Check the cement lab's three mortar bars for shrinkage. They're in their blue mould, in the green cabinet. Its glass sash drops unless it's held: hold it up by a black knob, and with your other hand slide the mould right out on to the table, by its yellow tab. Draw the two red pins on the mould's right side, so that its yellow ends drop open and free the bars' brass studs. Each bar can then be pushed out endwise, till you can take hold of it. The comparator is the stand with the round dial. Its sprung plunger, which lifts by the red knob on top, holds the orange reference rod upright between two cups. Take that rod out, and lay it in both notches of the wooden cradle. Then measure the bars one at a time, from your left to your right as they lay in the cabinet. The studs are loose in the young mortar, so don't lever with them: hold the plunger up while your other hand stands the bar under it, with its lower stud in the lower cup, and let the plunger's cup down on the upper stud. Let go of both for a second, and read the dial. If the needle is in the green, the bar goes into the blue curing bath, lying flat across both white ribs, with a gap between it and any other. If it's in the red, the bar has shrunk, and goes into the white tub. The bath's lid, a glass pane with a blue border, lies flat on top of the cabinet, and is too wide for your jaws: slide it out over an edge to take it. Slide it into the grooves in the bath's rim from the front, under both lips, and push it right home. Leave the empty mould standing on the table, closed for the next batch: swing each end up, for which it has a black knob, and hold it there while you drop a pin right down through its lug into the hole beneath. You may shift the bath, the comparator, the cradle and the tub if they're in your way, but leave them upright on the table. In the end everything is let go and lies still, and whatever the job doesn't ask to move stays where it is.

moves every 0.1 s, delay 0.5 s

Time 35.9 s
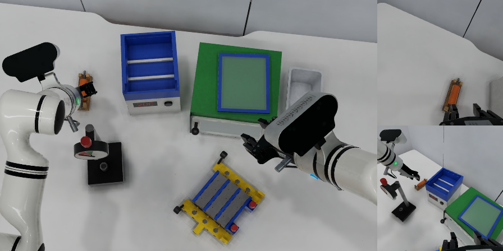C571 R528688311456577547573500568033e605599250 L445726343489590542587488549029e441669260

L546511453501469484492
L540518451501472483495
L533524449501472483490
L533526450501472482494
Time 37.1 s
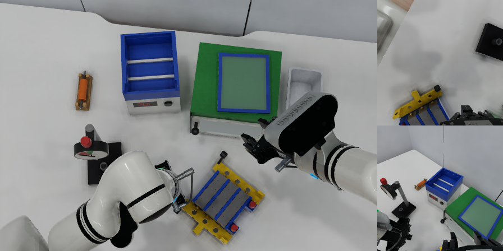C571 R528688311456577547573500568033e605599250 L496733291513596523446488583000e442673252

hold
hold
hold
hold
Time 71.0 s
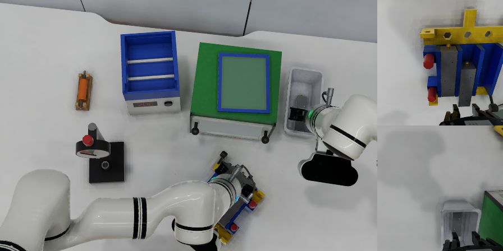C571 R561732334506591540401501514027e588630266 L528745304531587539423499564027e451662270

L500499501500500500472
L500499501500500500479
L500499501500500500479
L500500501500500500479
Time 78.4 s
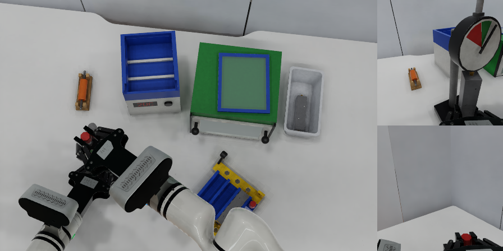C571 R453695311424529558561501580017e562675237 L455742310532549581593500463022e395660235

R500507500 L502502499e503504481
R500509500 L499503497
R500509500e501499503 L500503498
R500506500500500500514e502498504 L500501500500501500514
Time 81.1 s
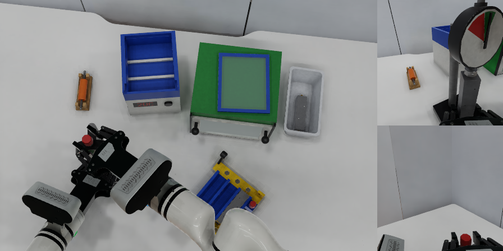C571 R453699311424529558560500580030e563674238 L456744310533549581592500462034e397663230

R500502499 L499480499496499501500
L498475498495499500500
L498476497495499500500
L498477497496499500500
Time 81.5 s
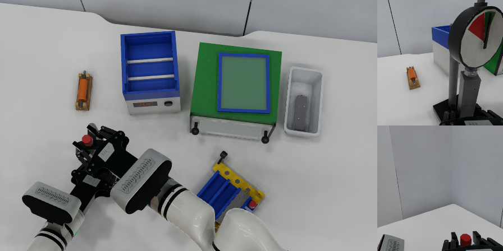C571 R453699311424529558560500580030e563674238 L456744310533549581592500462034e396662229

L498477499496499501500
Re503497506 L498486500
Re503497506 L500494501e498497499
R501500501501499499470 L499500500500500500466e500500495
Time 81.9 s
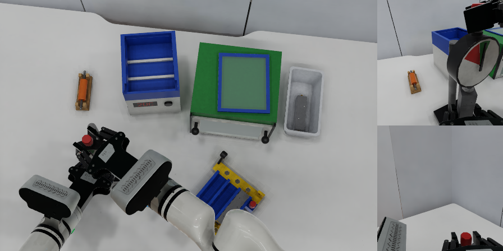C571 R453699311424529558561500580030e563674238 L456736309531555578593501462034e392657229

R501500501500500500470 L500500499500500499466
R500500501500500500483 L500500499500500500479
R500500500500500500484 L500500499500500500479
R500500500500500500484 L500500500500500500479
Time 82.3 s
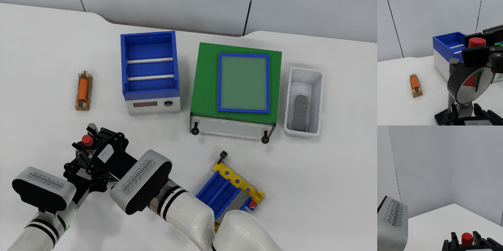C571 R453699311424529558560500580030e563674239 L455730309530557576593501462034e388653230

R500500500500500500484
hold
hold
hold
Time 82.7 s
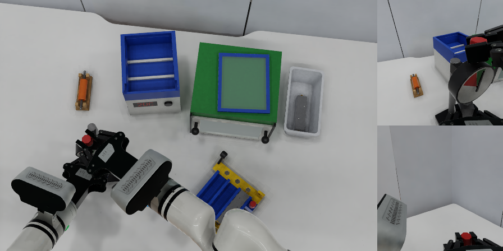C571 R453699311424529558560500580017e563673239 L455730309530557576593500463022e388653229

hold
R500496500
R500492500
R500490500
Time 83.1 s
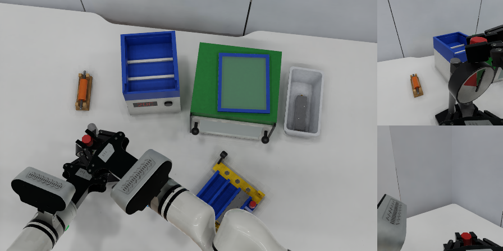C571 R453699311424529558560500580017e564673240 L455730309530557576593500463022e388653229

R500489500
R500493500 L500496500
R500497501 L500492500
Re502497506 L500494500
Re502497506 L499498500
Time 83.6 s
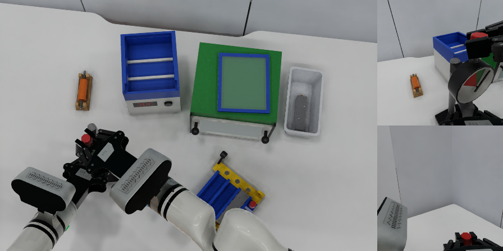C571 R453697311424529558560500580017e564673241 L455730309530557576593500463022e388653230

L498500496
L496500492
L495500489
L495500488
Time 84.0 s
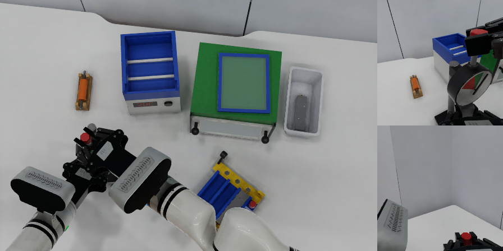C571 R453696311424529558561500580017e565672242 L455728309531557576593501462022e388652229

L495500485
Re502496507 L494501483
R500504500e502497505 L495501489e500497483
R500509499 L497501496e501499490
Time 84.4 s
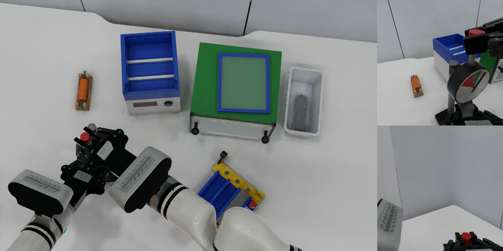C571 R453696311424529558560500580017e565671243 L454728306530557576593501462022e387651227

R500511500
R500512500
R500507500500500500517
R500503499500500500517
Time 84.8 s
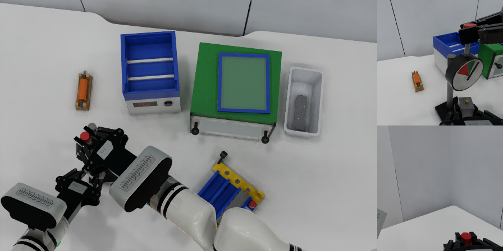C571 R453696311424529558560500580017e565671243 L452728301531557576593501462022e387650222

R500501499499500500514
hold
hold
hold
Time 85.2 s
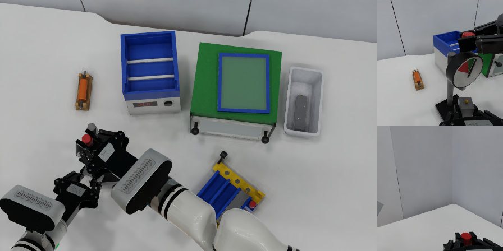C571 R453699311424529558560499580019e565672242 L452728301530557576593501462022e387650220

hold
hold
hold
hold
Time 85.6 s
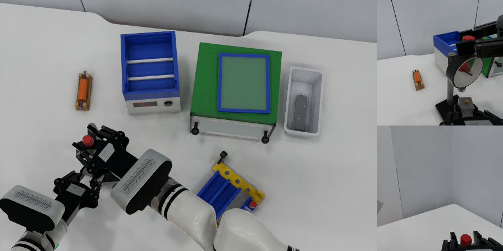C571 R453699311424529558560500580033e565672242 L452728301530557576593501463022e387650220

hold
R512495492 L505499492502507509490
R524489483 L510497484505515518490
R535504480496502499500 L522495488506521526490
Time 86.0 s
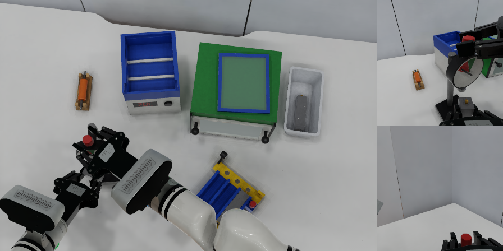C571 R453700311424529557560500580033e566672242 L452728301530557576593501463022e387650221

R541521480491503497500 L530493497508524532490e509516519
R552524494489507491500e535485502 L541489506509525530490e518525524
R561518508490511487500e532478514 L543489510508525529490
R562505518493510485500 L539485520508525531490
R560497521493508484500 L536482529509526531490e529516554
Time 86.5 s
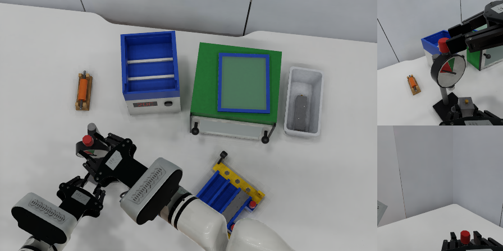C571 R460697305423530557560501580033e573670241 L455728296530560574580527446022e388652224

R558487527494505487500 L530476539509527532490e529504558
R557483527495503489500 L523474543507525532490
R557478531495501491500 L518469548507525533490
R555475531495499493500 L515466551506527534490
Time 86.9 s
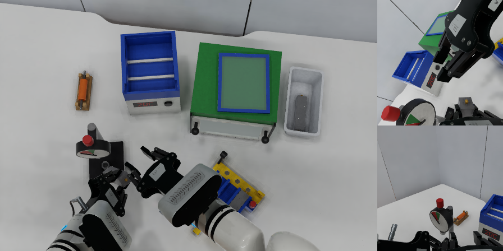C571 R483706304437550559570504571033e586662243 L470724300528564571532564430022e396658239

R555471536496500494500e523420503 L509472559505528533490
R555471535495501493500e511421500 L507480565504528532490e519441544
R544474530496502494500 L504493566502528529490e519450530
R534476528498503495500 L504502563500528526490
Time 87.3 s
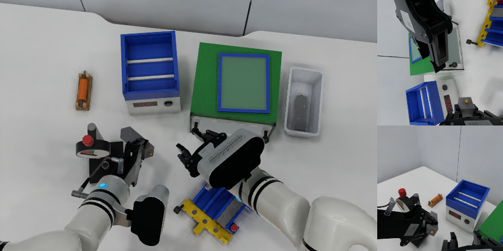C571 R505701312448566554573502568033e597640252 L480715315523569569470572438022e408654263

R517487515499502497500 L501509550499524522490
R506494506 L501510538500519517490
L502507519500510509490
L502501506
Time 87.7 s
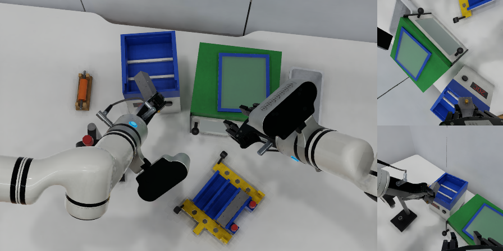C571 R525691322453575547572501569033e604614254 L484709339518575563418547467022e419635284

hold
hold
hold
L500510500
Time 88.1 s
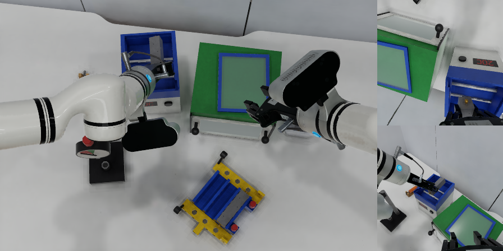C571 R530688326456576547573500568033e603606254 L484713354515580559403524492022e426626289

L500520500
L500525499
L500523499
L500517499
L500512499
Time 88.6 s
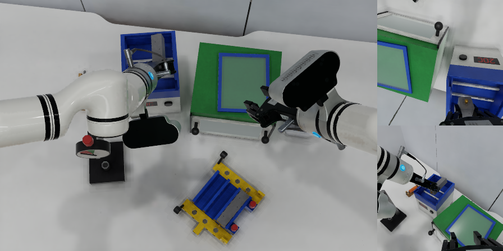C571 R530688326456576547573500568033e603606254 L485714354515579559403524493022e428627289

L500506500500499500514
L499503500500499500505e499506498
Le498505498
hold
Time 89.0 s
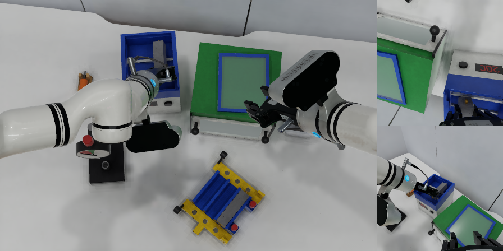C571 R530688326456576547573500568033e603606254 L485723354515580559403524493022e429632288

hold
hold
hold
hold
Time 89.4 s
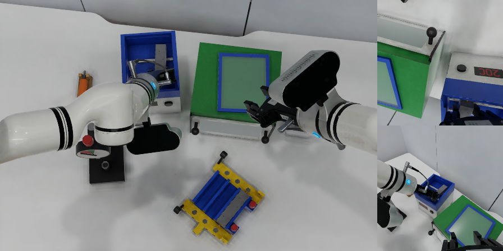C571 R530688326456576547573500568033e603606254 L485724354514580559403524492027e430634288

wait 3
L501493498
L501487497
L500482498
L498481499
L498477498
L499472497
L503478485495506502500
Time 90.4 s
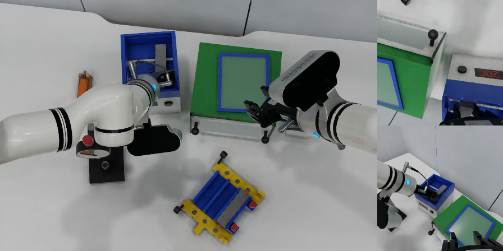C571 R530688326456576547573500568033e603606254 L486723353515580558403524492026e429633288

L508486473489512504500
L514499459479517503493
L520507451472520502493
L521512450470518500490
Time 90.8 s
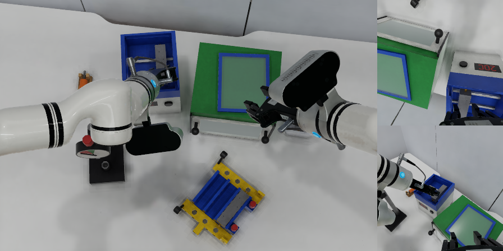C571 R530688326456576547573500568033e603606254 L486714351515580558403524492026e427627289

L522517448471517499493
L522522444477516499491
L522523443483515499494
L522524444495515500494
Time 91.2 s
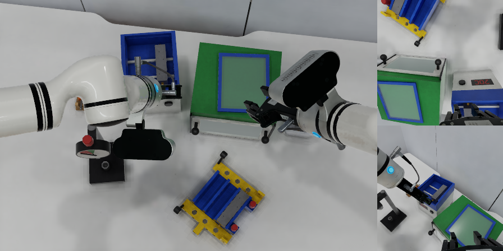C571 R530688326456576547573500568033e603606254 L490714334520594528402517513021e429621290

L521524446504513501500
L521525445512514502493
L521525447518513504500
L522525447518515505500
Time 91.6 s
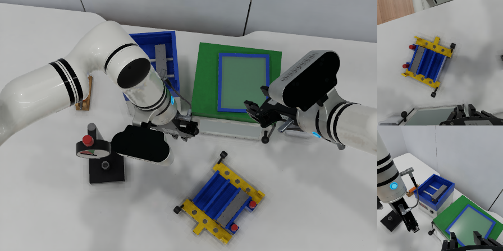C571 R530688326456576547573500568033e603606254 L498722312523597491408524532009e437626290

L523527449517516505500e548533485
L517527462510514505500e536537481
L513526469503511505500
L504515489501504504500
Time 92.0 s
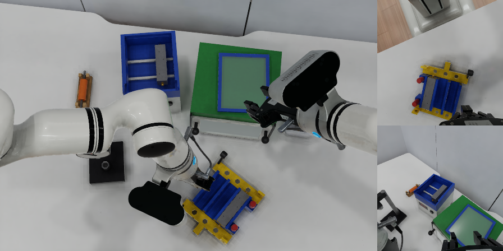C571 R530688326456576547573500568033e603606254 L506733291518598503412514546000e444631288

L501504496
L499500502
L499500502
L498500502
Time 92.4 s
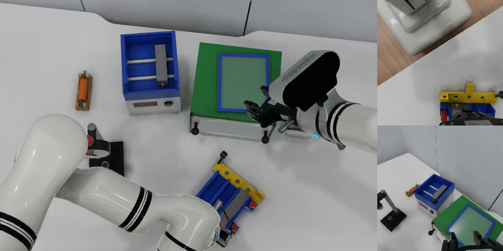C571 R530688326456576547573500568033e603606254 L513743275514598516422501563000e457639284

L499500501
L499500501
hold
hold
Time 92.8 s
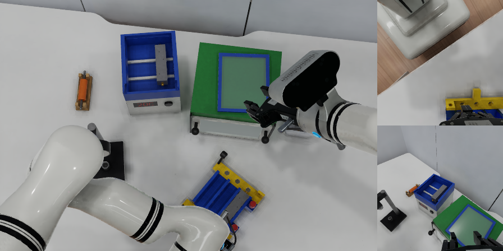C571 R530688326456576547573500568033e603606254 L513745274513598516423500564000e460641282

L501507504
L503514506
L506511507
L508504508e498511495
L510500510e498510496
L508501509
L509501510
L511500511
L511500512
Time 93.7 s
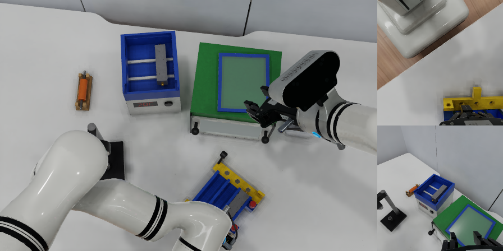C571 R530688326456576547573500568033e603606254 L515748277513598516424499565000e461643281

L511500512
L511500511
L512500511
L509489508502500498500
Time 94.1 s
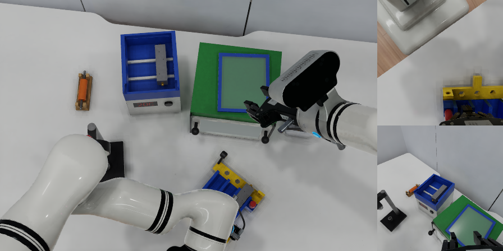C571 R530688326456576547573500568033e603606254 L519748282512598516423499564000e462645279

L506478504503500497500
L511484515507501495514
L519494527510501493510
L522500529511501492519
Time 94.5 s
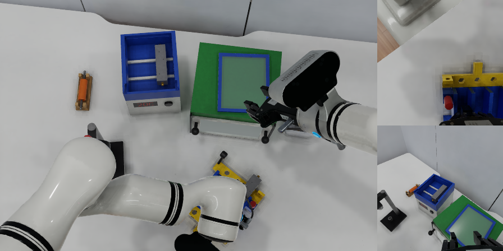C571 R530688326456576547573500568033e603606254 L523748287512598516423499564000e464644279

L523501527511500491512
L521501524510501492514
L519501521509501493508
L511501511505500496505
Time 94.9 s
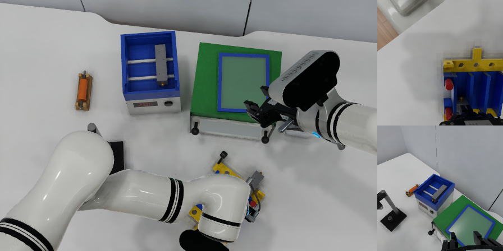C571 R530688326456576547573500568033e603606254 L528742293519595525423499564010e464642280

L503502501
hold
hold
hold
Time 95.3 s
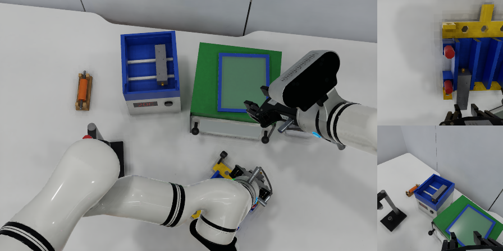C571 R530688326456576547573500568033e603606254 L537742304530587538423499563026e465644278

hold
L501507500
L501514500
L500516499
L500516498
L500510499
L500503499e497506497
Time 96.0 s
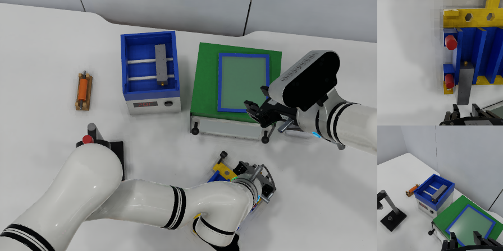C571 R530688326456576547573500568033e603606254 L538743304531587539423499563027e466646276

L500500500500501500472
L499501499499500500472
L499500499499500500479
L499500499500499500479
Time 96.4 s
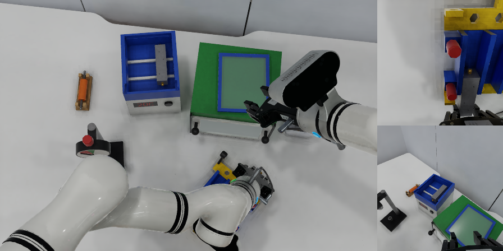C571 R530688326456576547573500568033e603606254 L538749304531587539423499563027e467649274

L500500499500500500479
hold
hold
hold
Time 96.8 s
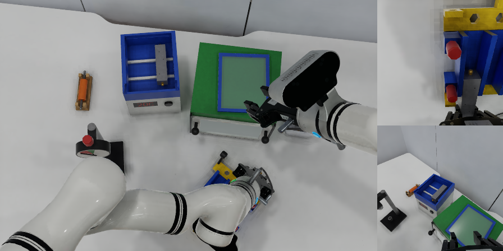C571 R530688326456576547573500568033e603606254 L538749304532587539423500564022e466650274

hold
L500493500
L500485500
L501479502
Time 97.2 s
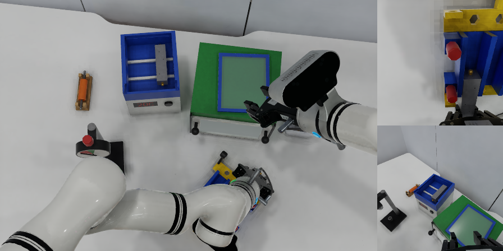C571 R530688326456576547573500568033e603606254 L538749304532587539423499564022e466650274

L501478503
L496473503503506503490
L490469503506511506490
R487502495502499503500 L475477502511522512490
R474503490504498506500 L463487500515532518490
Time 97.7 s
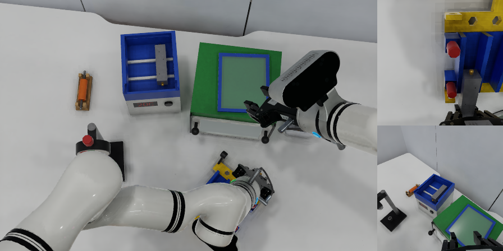C571 R530688326456576547573500568033e603606254 L538745303532587538423500564022e465647276

R457507481507496509500 L453496500517535520490
R448508477510495512500 L451499500517535519490e468497509
R442510471511494514500 L447502498516534520490e463504506
R443512471510495516500 L444506496515532519490
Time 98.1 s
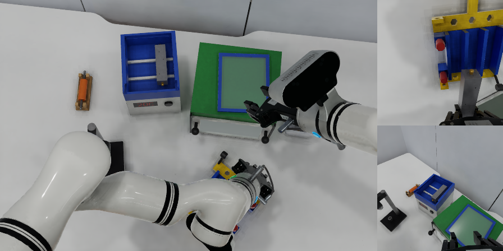C571 R528687326455575549574500568033e604609254 L533735302531587539437488577022e461641282

R441511472510495517500 L444507495516533520490
R441509473510496517500 L443508494516532520490e427539475
R442508474507497515500 L442509491516528520490e425545459
R442508475505497513500 L441510491517525521490
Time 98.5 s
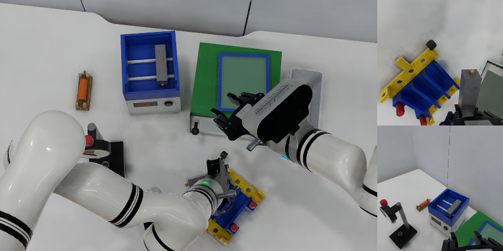C571 R510689320443559557569498572033e602628251 L513735301528585545491456589022e449638285

R443506479504497508500 L444511489519524523490
R444507482501497504500 L446510488521523524490e446531419
R454505490500497502500 L448510488521521524490e455520417
R463505496 L448510489521520525490
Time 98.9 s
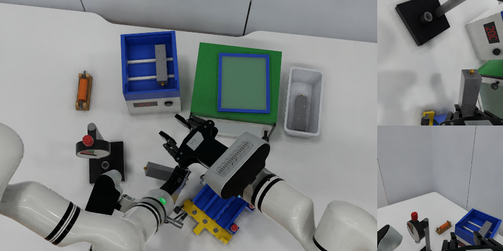C571 R487693311429536561565499576033e593659240 L492737300529580553549440564022e426649277

R480502499 L451509494521522527490
R492498499 L455507498521523528490
R499499500 L465505506520522526490e489494475
L473505510519522525490
